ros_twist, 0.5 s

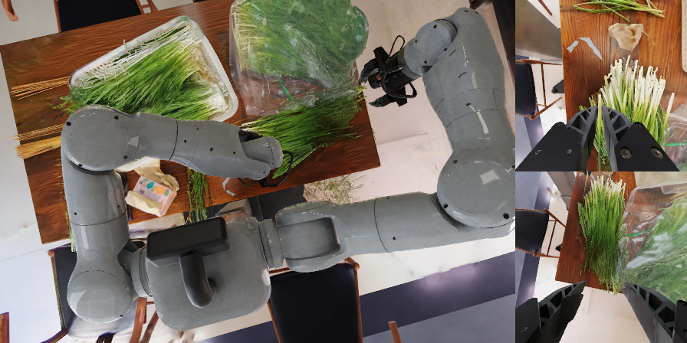R 293 -476 233, -5 25 -97, 98 17 -1, 59. L 175 -139 102, -1 0 -100, 100 4 -1, 5. Camera 131 -125 1019, 2 -1 -100, -23 -97 0

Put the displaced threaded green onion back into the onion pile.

right_twist: {linear: {x: 0.000, y: 0.000, z: 0.000}, angular: {x: 0.00, y: 0.00, z: 0.00}}
right_gripper: {position: 0.060}
left_twist: {linear: {x: 0.050, y: 0.010, z: -0.029}, angular: {x: 0.01, y: 0.00, z: -0.06}}
left_gripper: {position: 0.000}
